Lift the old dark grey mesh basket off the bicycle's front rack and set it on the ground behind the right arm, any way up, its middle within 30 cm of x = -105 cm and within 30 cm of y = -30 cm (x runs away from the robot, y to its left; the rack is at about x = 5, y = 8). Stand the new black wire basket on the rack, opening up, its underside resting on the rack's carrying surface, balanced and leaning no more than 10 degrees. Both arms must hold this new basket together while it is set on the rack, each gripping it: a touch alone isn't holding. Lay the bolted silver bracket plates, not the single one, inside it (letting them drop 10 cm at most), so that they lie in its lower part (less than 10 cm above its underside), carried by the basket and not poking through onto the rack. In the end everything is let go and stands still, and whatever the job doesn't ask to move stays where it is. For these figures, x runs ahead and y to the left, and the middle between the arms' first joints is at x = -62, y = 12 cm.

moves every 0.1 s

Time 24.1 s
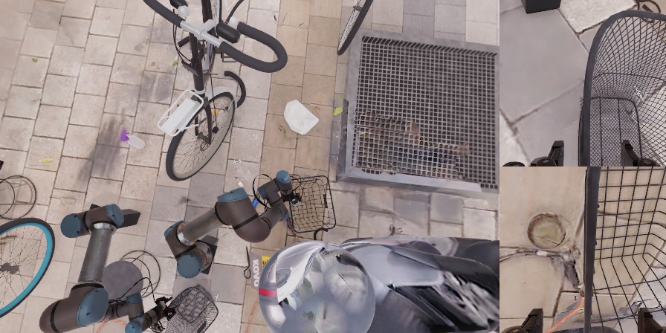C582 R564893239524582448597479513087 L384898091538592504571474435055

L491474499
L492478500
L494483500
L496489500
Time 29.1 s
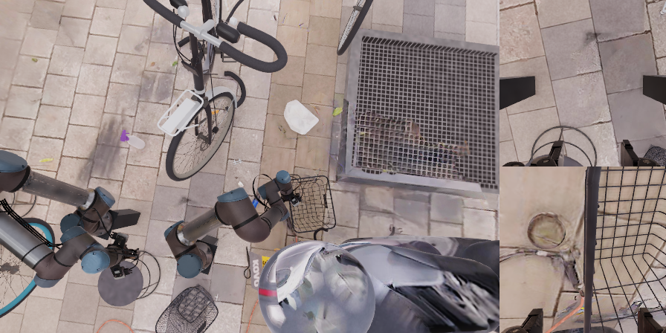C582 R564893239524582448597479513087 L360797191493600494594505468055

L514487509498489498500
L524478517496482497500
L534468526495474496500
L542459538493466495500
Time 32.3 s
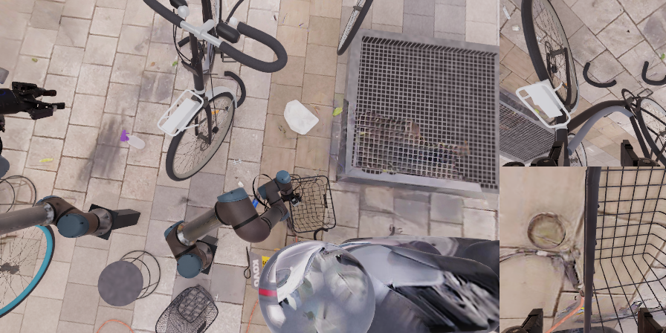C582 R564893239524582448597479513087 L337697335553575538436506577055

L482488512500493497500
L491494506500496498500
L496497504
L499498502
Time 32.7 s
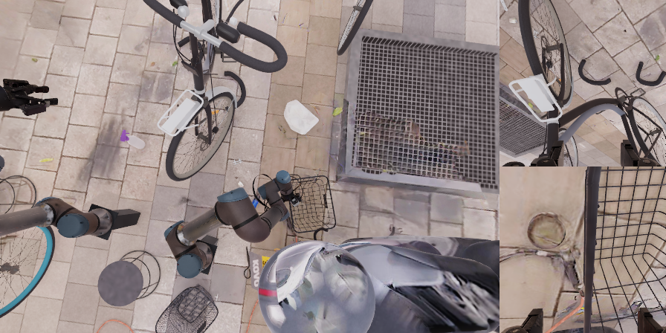C582 R564893239524582448597479513087 L334695337553574541433507574055

L500498502
hold
hold
hold
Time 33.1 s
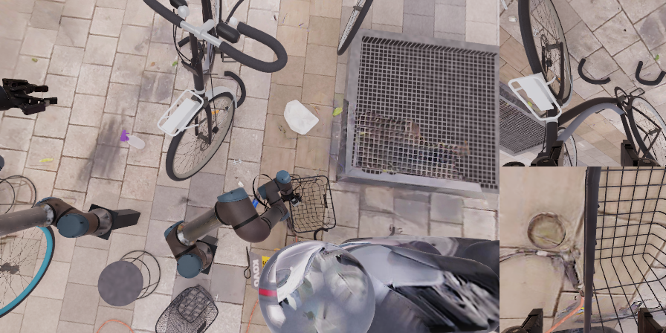C582 R564893239524582448597479513087 L334695337553574541433507574055

hold
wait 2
R501505498500500500475
R502511496500500500475
R503516493500500500475
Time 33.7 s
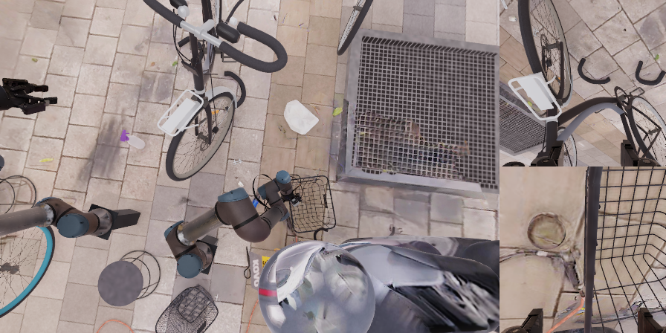C582 R564894239524582448597479513082 L334695337553574541433507574055

R504519491
R505519491500500500485
R505520491500500500475
R505520491500500500476
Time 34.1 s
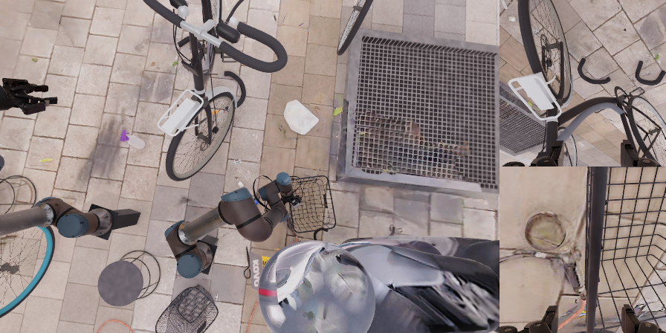C582 R565899237524582448597479513062 L334695337553574541433507574055

R505521490500500500476
R505520490
R505519491500500500486
R504515493
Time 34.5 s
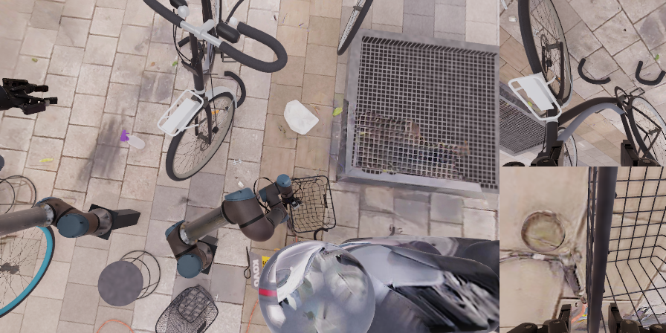C582 R566904234524582448597479513038 L334695337553574541433507574055

R503510495500500500461
R502505498500500500461
R501502499500500500461
hold
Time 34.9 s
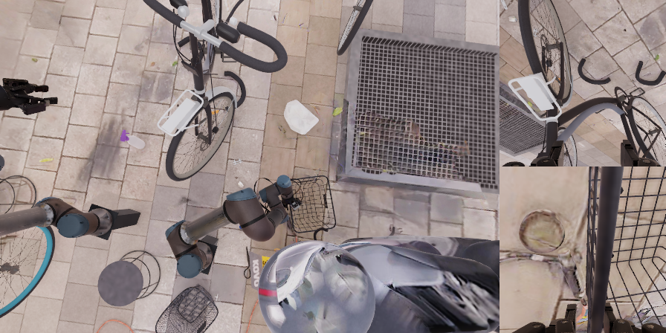C582 R567905234524582448597479513020 L334695337553574541433507574055

R501500500500500500472
R501500500500500500487
R500500500500500500495
R500500500500500500495
R499495502500500500495
R499489504
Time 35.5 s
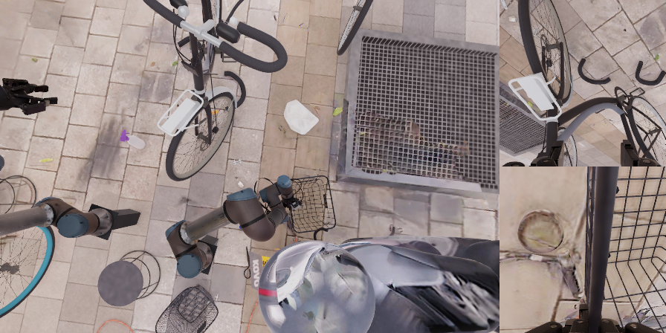C582 R567905234524582448597479513005 L334695337553574541433507574055

R498484506
R499478508
R500475510
R500474510
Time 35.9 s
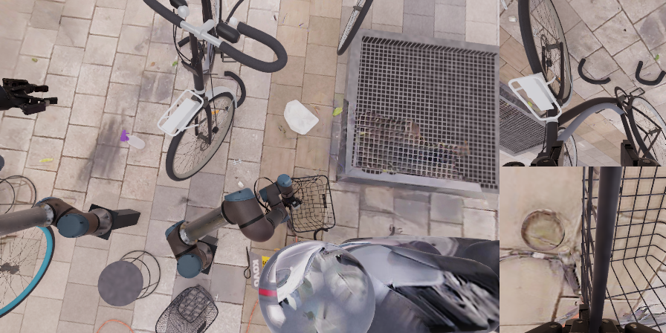C582 R566902235524582448597480513005 L334695337553574541433507574055

R500479509
R501483507
R501489505
R501492503
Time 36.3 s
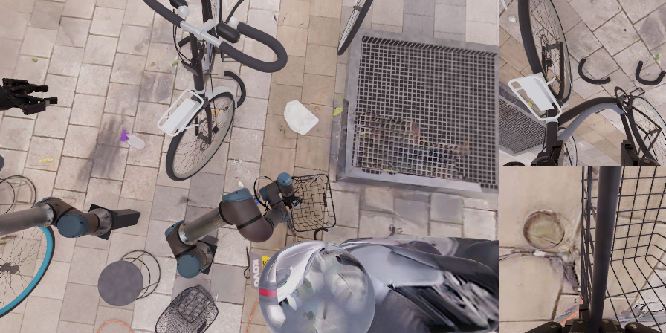C582 R566898236524582448597480513005 L334695337553574541433507574055

R501494503
R501495502
R501496502
R501497502
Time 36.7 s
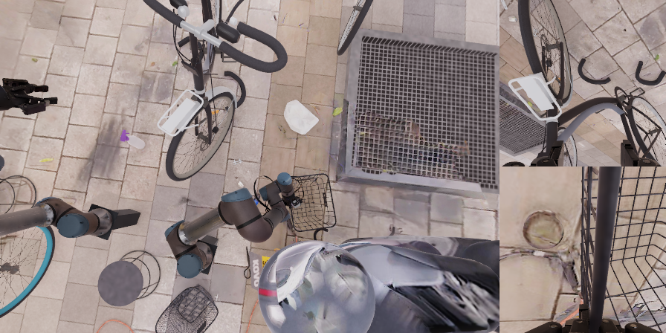C582 R566897237524582448597480513005 L334695337553574541433507574055

R501498501
hold
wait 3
R501498501500499501495
R503491507501497502495
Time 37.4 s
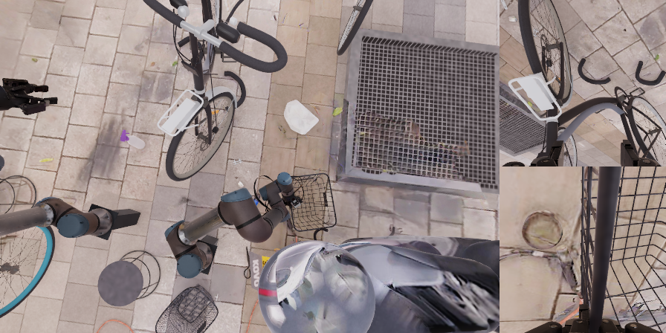C582 R566897237524582448597479513005 L334695337553574541433507574055

R505479515502493503495
R507463527504489505495
R508446539506483506495
R508428549507478508495
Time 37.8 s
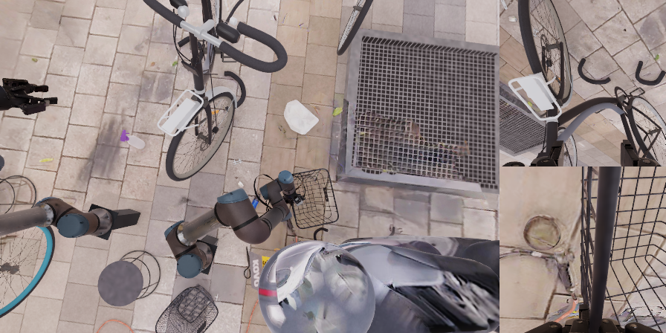C582 R568889242526584452596482520005 L334695337553574541433507574055

R506410559509473509495
R502393566510468509495
R500413553508474507495
R493401557508471507495
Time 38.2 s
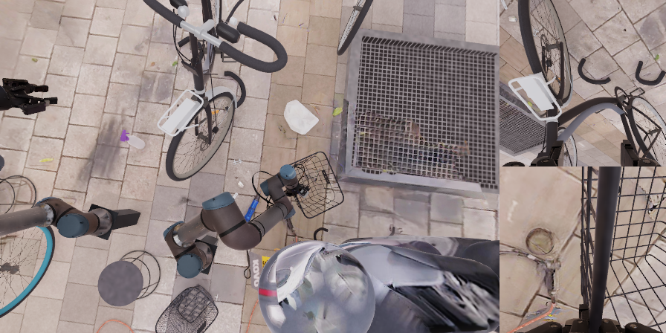C582 R569867256529589465590487540005 L334695337553574541433507574055

R485389560509467507495
R486409548507473505495
R477391553508467505495
R467376555509462504495
